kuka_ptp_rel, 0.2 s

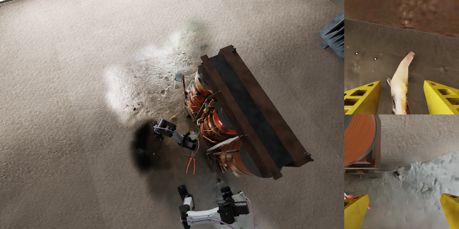R joints -12 77 97 -82 -7 -12, 279 -352 303, 48 2 -88, 2 -100 -1, 94. L joints -51 102 40 -1 -44 -55, 295 128 12, 74 19 -64, 25 -97 0, 55. Camera 12 18 1395, 13 26 -96, 91 -42 1

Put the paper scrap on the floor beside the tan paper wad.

L: PTP_REL {A1 0.02, A2 -0.05, A3 -0.09, A4 0.05, A5 0.01, A6 0.00}
L: GRIP(55.5)
